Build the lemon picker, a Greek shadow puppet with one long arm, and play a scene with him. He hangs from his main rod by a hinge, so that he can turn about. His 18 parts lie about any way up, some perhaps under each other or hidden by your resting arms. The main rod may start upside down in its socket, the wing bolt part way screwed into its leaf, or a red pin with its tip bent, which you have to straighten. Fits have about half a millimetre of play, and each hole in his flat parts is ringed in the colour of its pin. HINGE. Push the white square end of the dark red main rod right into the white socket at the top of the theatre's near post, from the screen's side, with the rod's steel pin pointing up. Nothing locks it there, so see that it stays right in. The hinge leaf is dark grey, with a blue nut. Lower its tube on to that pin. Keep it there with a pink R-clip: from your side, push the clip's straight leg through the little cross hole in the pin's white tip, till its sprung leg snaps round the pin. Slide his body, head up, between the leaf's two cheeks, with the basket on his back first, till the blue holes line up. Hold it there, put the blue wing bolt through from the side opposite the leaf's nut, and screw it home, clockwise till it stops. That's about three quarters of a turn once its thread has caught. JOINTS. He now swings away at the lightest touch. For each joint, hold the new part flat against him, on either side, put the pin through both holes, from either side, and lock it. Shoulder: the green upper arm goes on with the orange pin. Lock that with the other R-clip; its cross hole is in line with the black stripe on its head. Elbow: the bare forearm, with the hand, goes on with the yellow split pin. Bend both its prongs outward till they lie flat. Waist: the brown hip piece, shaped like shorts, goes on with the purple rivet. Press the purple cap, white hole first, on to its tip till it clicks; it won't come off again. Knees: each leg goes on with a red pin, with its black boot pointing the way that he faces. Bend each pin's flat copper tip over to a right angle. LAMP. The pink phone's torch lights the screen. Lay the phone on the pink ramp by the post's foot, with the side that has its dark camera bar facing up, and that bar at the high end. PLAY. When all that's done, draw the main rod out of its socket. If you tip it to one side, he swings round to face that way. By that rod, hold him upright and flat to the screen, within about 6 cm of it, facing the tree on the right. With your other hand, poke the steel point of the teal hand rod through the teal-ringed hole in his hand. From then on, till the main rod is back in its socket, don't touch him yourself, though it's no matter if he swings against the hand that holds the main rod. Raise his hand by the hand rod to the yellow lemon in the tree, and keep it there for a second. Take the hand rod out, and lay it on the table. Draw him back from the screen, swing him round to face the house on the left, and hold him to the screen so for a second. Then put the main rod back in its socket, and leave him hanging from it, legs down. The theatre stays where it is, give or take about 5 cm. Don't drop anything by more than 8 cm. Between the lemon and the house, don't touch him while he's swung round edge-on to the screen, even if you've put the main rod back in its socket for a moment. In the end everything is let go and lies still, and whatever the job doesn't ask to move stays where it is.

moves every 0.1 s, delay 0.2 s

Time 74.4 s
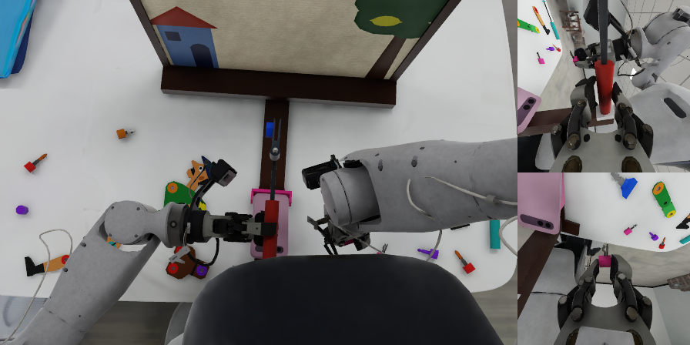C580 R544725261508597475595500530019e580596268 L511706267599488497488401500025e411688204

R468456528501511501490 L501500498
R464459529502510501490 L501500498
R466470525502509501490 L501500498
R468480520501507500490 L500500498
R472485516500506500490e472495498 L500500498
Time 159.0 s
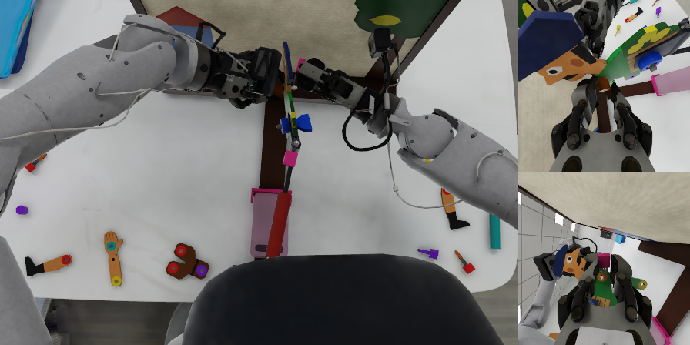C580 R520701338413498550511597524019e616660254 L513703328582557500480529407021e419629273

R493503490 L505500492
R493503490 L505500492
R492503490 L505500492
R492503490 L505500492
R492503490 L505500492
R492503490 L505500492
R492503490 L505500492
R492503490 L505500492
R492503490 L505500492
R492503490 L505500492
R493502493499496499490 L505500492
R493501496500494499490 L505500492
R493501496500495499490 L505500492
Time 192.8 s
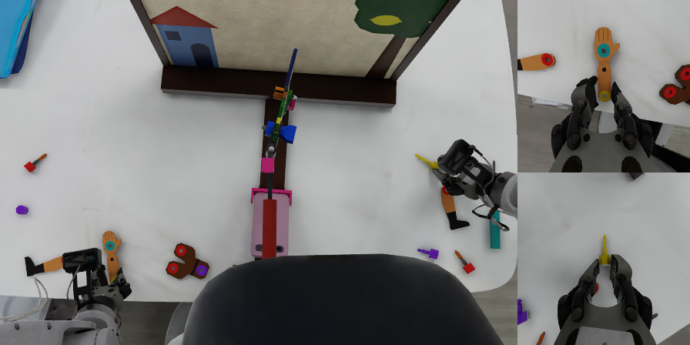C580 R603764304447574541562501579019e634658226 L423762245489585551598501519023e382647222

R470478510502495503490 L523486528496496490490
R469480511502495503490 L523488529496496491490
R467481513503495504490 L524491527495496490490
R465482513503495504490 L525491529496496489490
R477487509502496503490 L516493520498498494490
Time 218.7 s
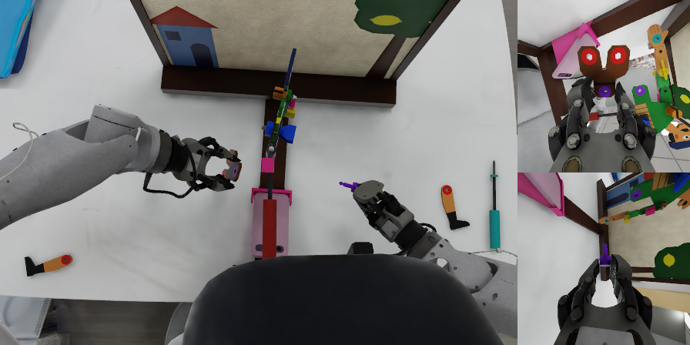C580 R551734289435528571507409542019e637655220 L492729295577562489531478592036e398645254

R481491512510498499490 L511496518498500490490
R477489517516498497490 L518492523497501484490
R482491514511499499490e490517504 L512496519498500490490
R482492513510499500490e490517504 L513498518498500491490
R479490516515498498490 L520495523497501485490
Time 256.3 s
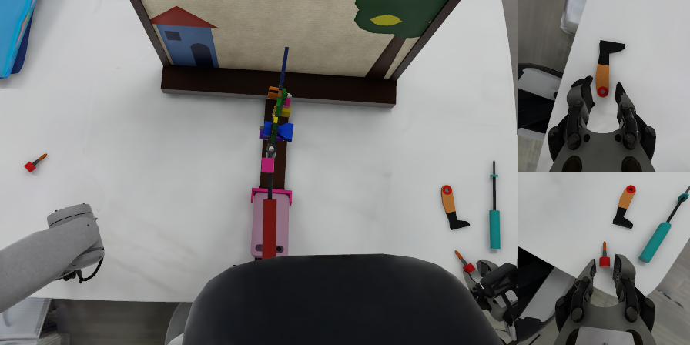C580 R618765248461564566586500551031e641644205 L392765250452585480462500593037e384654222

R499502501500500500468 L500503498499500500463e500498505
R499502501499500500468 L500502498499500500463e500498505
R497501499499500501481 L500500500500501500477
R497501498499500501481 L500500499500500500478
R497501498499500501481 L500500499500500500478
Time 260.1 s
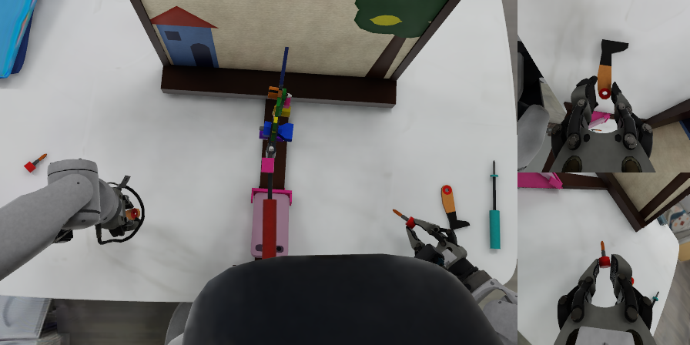C580 R581750273448542575559455567019e640650207 L435751275508599493485508599023e384650227

R475491521510494497490 L528494520502503489490
R476492521510494496490 L529493520503503488490
R474491522511493496490 L529494521502504488490
R475491521510494497490 L529494520502504489490
R476492521510494496490 L529494521503503489490
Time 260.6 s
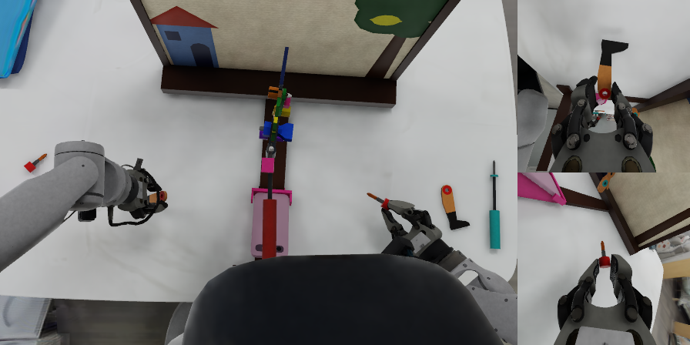C580 R567746283441533574547439564019e637658209 L450749284530595495494507600023e387654231

R474492521511493496490 L530494521502503488490
R475491521510494496490 L529494520502503488490
R475491521510494496490 L529493520502504488490
R474491521511493496490 L529493520502504488490e513505518
R475493520510493496490 L529494521503503489490e513502519
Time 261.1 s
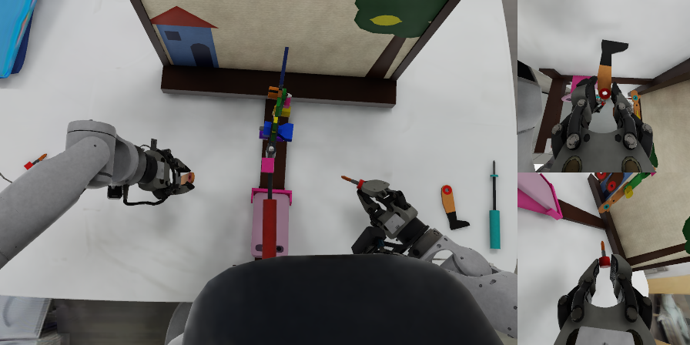C580 R556743291436526572535426558019e634665213 L464746293548588496501504600023e392659236

R475493520510493496490 L528495519502503489490
R474492520510493496490 L530495519502504488490
R475492519509494496490 L528495519502504489490
R474493519510494496490 L529494520502503489490e520502522
R474493519510493496490 L529493520502503488490e521499524
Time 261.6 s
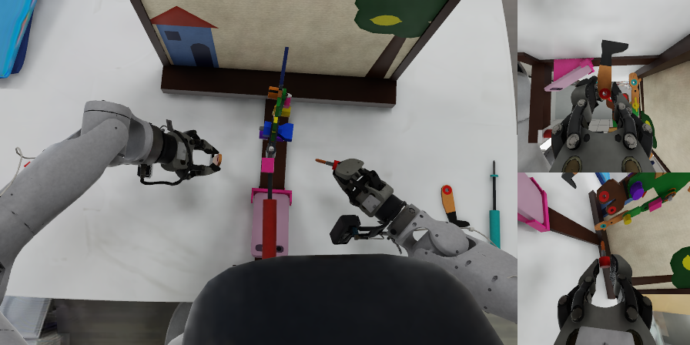C580 R541740302428518567521414546019e628672220 L481743303567574495509498600022e400663245

R476494518508494497490 L525496517502504491500
R486495512506496498490 L515499511501502495500
R500500500500500500490 L500500500500500500500
R500500500500500500490 L500500500500500500500
L503499502
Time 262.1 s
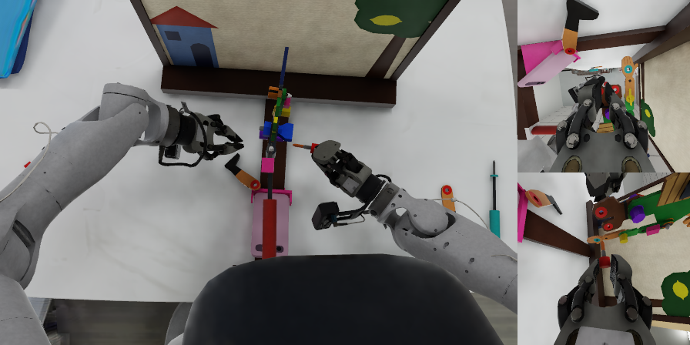C580 R531737309423514562512407536019e622677226 L493741311578563494513493599000e409665253

R498499501 L503500501
hold
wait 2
L500506496502506505540
L500512492504511511540
L502513491504513512530
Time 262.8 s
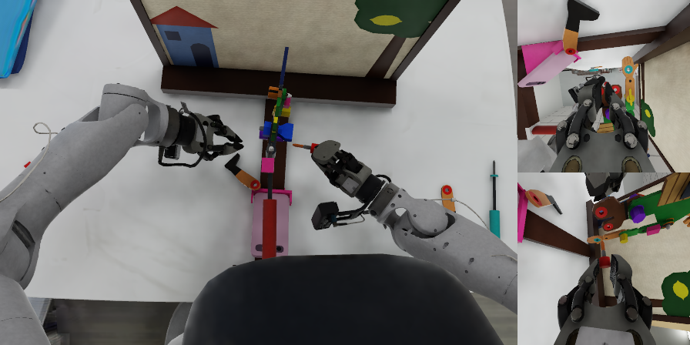C580 R530737309423514562512407536019e622677226 L492741310577563493515493599005e409664254

L502513490504514512510e511485519
L501514491504513513500e512483520
L498514491505514514500
L500513490504514513500
L501513490504514512500
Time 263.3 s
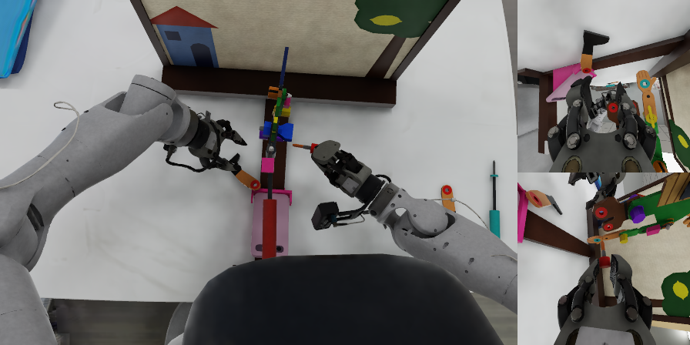C580 R530737309423514562512407536019e622677226 L492749306558580483539492592039e414660261

L501512491504512511500e517487516
L500511493503510510500e516485515
L499509494503509509500
L500505497502505504500
L500504497501504503500
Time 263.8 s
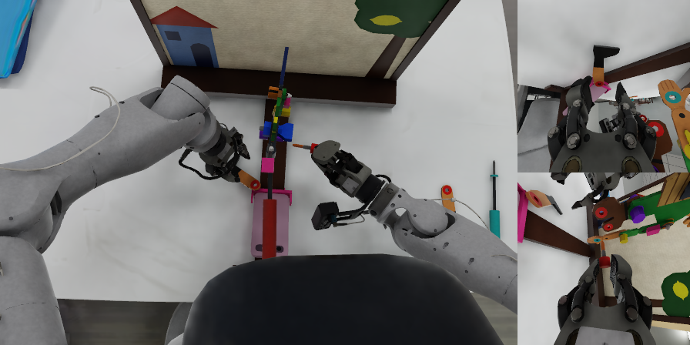C580 R530737309423514562512407536019e622677226 L492755302536591478559496581039e422655268

L499505497501505505500e512487511
L500505496502506506500e516484513
L497505497503507507500
L499505496502506505500
L501503497500503502500
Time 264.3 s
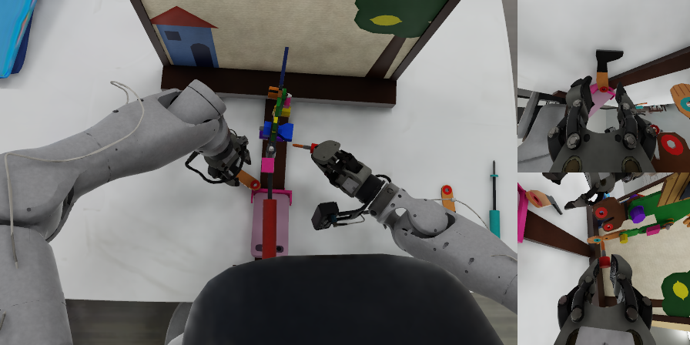C580 R530737309423514562512407536019e622677226 L492757300527594478565499576039e426652271

Le506494504
Le504494503
hold
hold
hold
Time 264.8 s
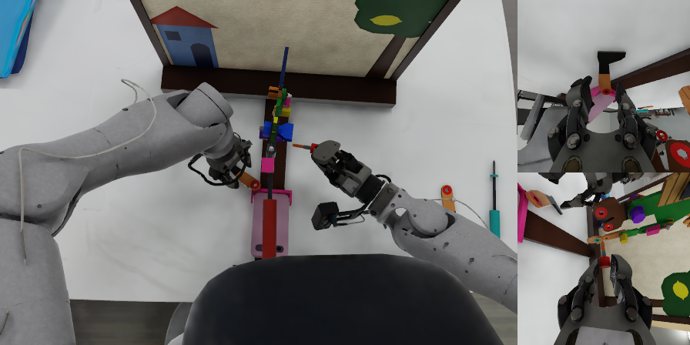C580 R530737309423514562512407536019e622677226 L491759299522595477569501573039e429650273

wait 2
L502505499
L503508498
L503510496
L502509496e510495505
L501507497e511491506
L498506500
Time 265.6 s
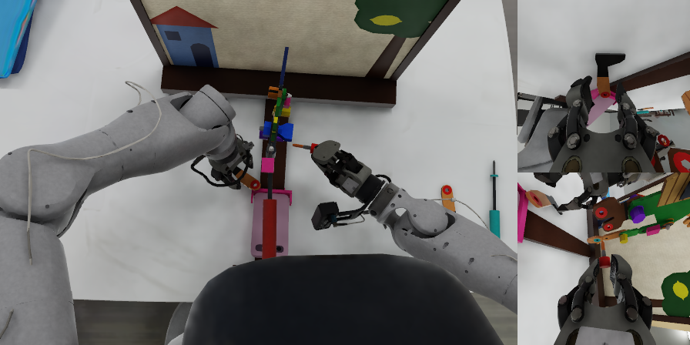C580 R530737309423514562512407536019e622677226 L493761298523595478569501573039e431651273

L499506500
L501507498
L500505497500500500461
L500502498500500500461e504496502
L500501499500500500475e504495503
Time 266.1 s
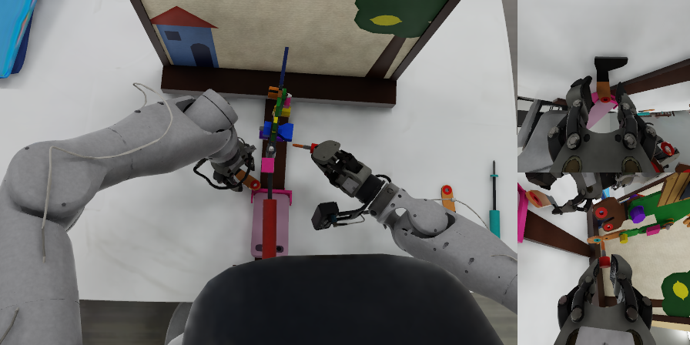C580 R530737309423514562512407536019e622677226 L493764298522595478569501573033e435650274

L499501499500501501477
L499501499500501500477
L500501499500500500477
hold
hold
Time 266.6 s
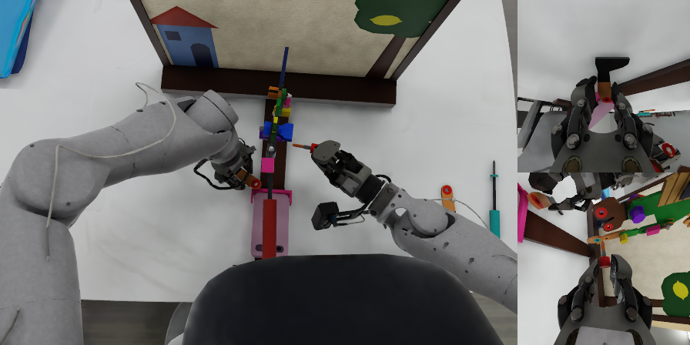C580 R530737309423514562512407536019e622677226 L493764298522595478569501572024e436649275

hold
hold
L494493501
L489486502
L476488507503498503490
L467493509505496505490
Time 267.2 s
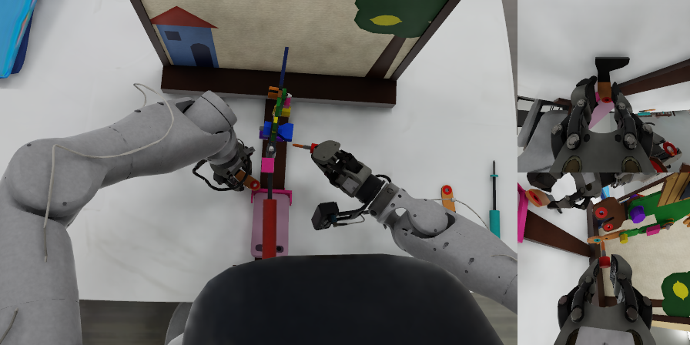C580 R530737309423514562512407536019e622677226 L492763297522595477569501572024e434648275

L471496506503496504490e486484500
L472497507504496504490e489484500
L466497509505497506490
L468498506504497505490
L470499508505496505490
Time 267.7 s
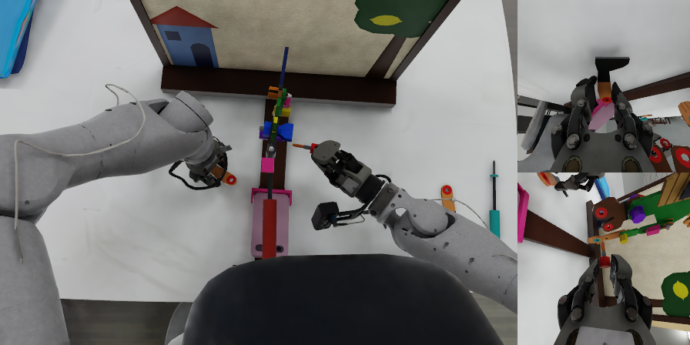C580 R530737309423514562512407536019e622677226 L479761300517597484565501576024e427642274

L468501508505495506490
L471501508504495505490
L473501508504496505490
L475500508504496505490
L478500507504497504490
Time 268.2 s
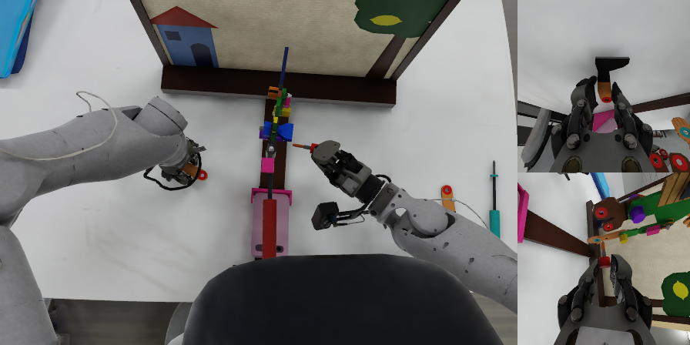C580 R530737309423514562512407536019e622677226 L461762302506600493559502581024e419639272

L483500506503497503490
L489500505502498502490
L494503504
L496506503
L496507503501499501490
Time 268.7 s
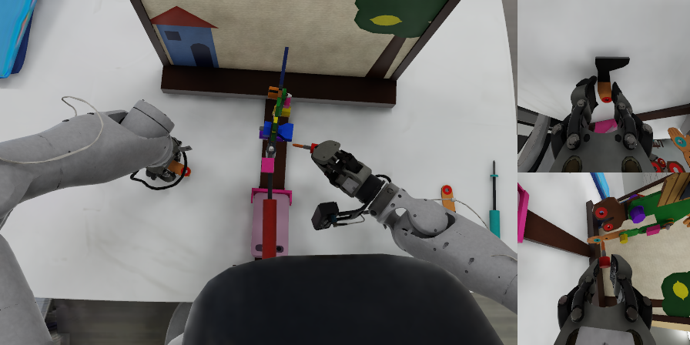C580 R530737309423514562512407536019e622677226 L452763304501600498555502584024e416638270

L497506503
L498506503
L498503503
L500503502
L500505503
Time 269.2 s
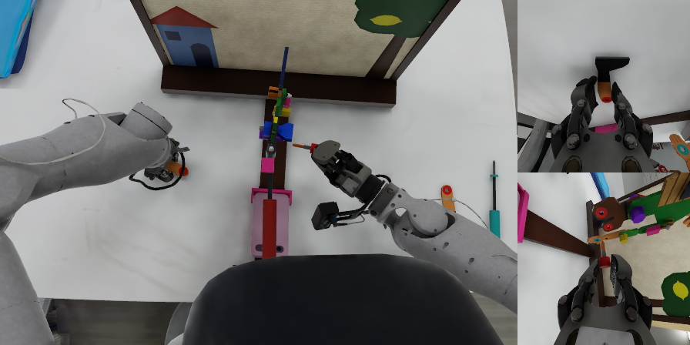C580 R530737309423514562512407536019e622677226 L450766305500600498554502584024e416640270

L500504502
L500501502
L501499503
L500499503
L500499502
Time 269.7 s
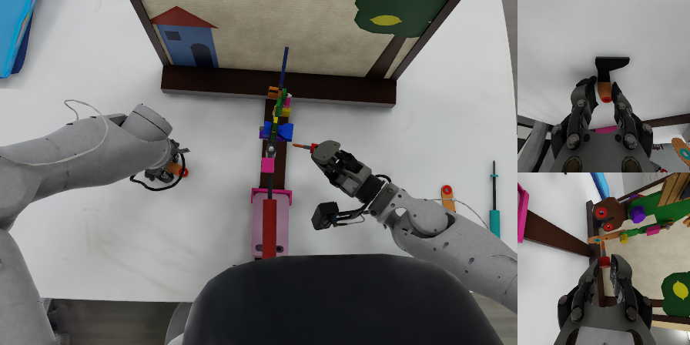C580 R530737309423514562512407536019e622677226 L450768305500600498554502584024e417642270

hold
hold
L500499501501500500515
L500499501501500500515
L500500500500500500512
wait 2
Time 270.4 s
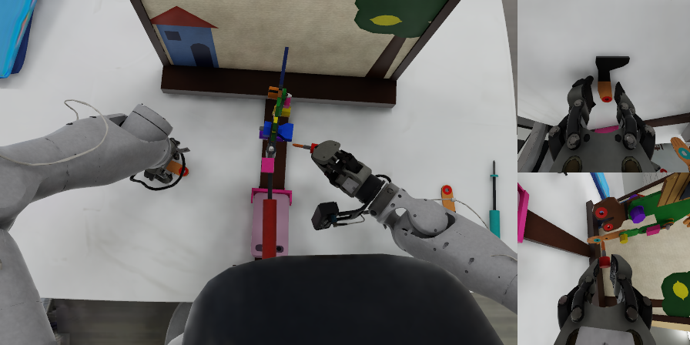C580 R530737309423514562512407536019e622677226 L450768305500600499554501584035e417642270

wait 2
L501492498503498505500
L501483497505497509500
L505481496506497511500
L502483498508496513500
L506488495508496513500
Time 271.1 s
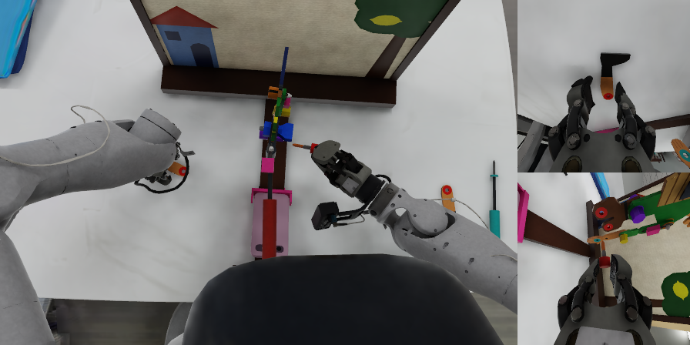C580 R530737309423514562512407536019e622677226 L449764304489599504551502586037e417640271

L508491494508496513500
L512497495506497509500
L513503495503499505500
L509504497502499504500
L507504498502499504500
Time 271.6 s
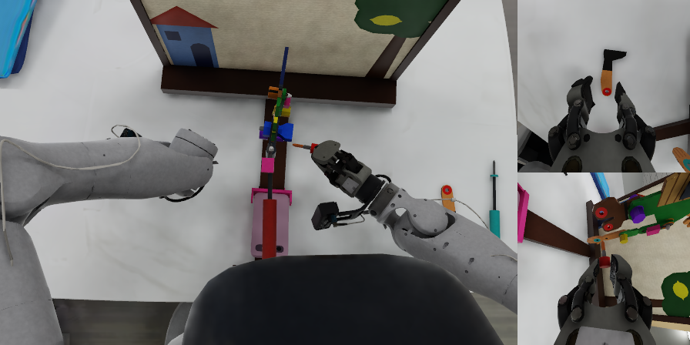C580 R530737309423514562512407536019e622677226 L452759303467593516544501590037e424640274

L508504498502499504500
L508504498502498503500
L508503498502498503500e508511499
L504502499
L503502498
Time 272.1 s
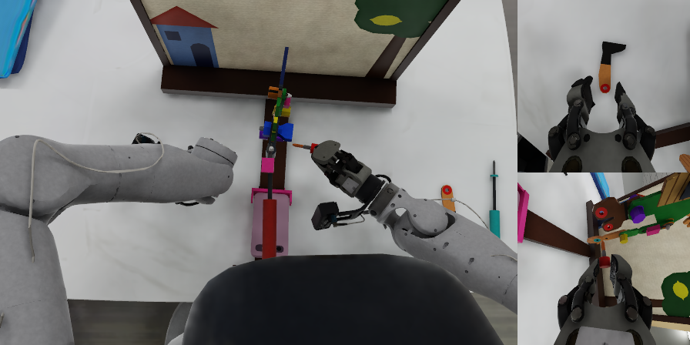C580 R530737309423514562512407536019e622677226 L455760302460590519542500591037e430644275

hold
hold
L499505501
L498509501
L498510500499500500500
L498507500
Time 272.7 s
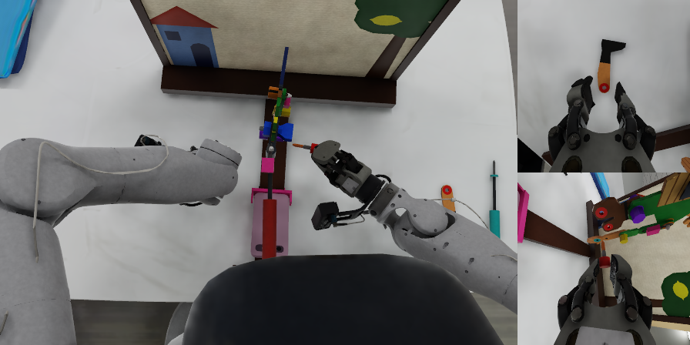C580 R530737309423514562512407536019e622677226 L456762302459589519542500591037e431647274

L498506500
L498507500
L498509499
L498506500
L499504499
